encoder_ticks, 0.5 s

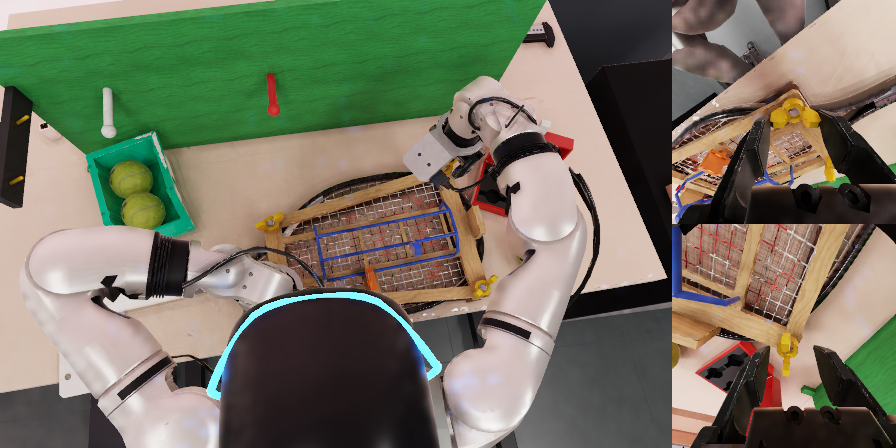R joints -87 -53 87 53 7 -29 76, 347 -219 69, 0 1 -100, 86 52 1, 48. L joints -101 55 -100 -43 16 -19 -67, 147 66 70, 0 1 -100, 47 88 1, 46. Camera 59 -4 692, 31 -4 -95, -11 -99 0
1056,1449,3041,2649,2129,1717,2907,48,896,2675,915,1561,2229,1830,1282,46

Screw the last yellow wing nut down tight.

1059,1448,3041,2649,2126,1714,2911,0,989,2559,1162,1672,2653,1090,1600,38
